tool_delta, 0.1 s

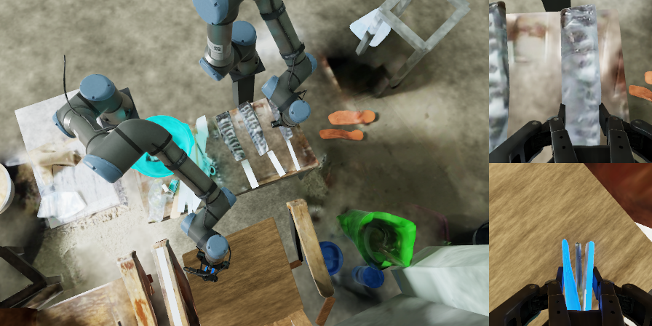R -138 1511 -54, -15 96 -23, -93 -6 35, 37. L 167 1413 546, -9 97 24, 94 0 35, 42. Camera 1427, 0 97 25, 100 0 0

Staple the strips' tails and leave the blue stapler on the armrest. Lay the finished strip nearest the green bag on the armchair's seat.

R508502467500500500499 L507499472500500500459
